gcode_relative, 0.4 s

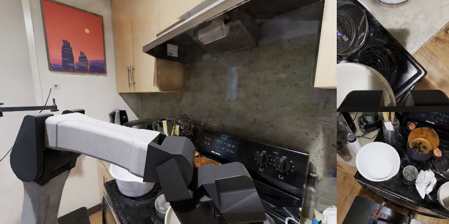R 232 -333 190, 38 -16 -91, -76 -61 -21, 6. Camera 29 -444 530, 72 68 -14, 68 -73 -1

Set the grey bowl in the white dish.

G91 G1 X24.6 Y52.6 Z11.4 A-0.4 B-0.3 C7.7 S0.0
